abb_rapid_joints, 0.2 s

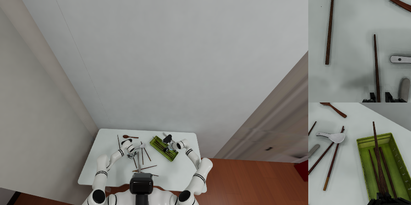R joints 47 81 -127 -68 81 56 -14, 455 -158 108, 27 34 -90, 67 -74 -8, 6. L joints -59 -103 129 55 -52 -74 -70, 415 160 36, 16 7 -98, 40 -92 0, 22. Camera -73 -64 1306, 70 1 -72, 1 -100 0
T_ROB_R: MoveAbsJ [46.5,80.5,-126.7,-68.2,81.1,56.3,-14.1], vmax, fine, tool0;
T_ROB_R: g_MoveTo 6.3;
T_ROB_L: MoveAbsJ [-58.9,-102.6,129.1,55.1,-51.7,-73.8,-69.8], vmax, fine, tool0;
T_ROB_L: g_MoveTo 21.9;

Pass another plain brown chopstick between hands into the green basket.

T_ROB_R: MoveAbsJ [46.0,80.7,-126.6,-64.5,82.5,56.2,-20.9], vmax, fine, tool0;
T_ROB_R: g_MoveTo 0.0;
T_ROB_L: MoveAbsJ [-59.0,-102.6,129.1,55.1,-51.7,-73.8,-69.7], vmax, fine, tool0;
